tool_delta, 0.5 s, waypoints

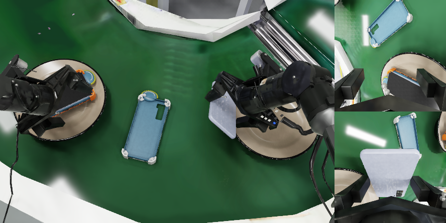R 149 723 332, -46 88 13, -75 -46 47, 75. L -179 695 324, 46 84 30, -62 54 -56, 83. Camera 871, 3 91 41, 100 -3 0

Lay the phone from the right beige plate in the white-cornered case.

R547561504482525542488 L536481515512531456501
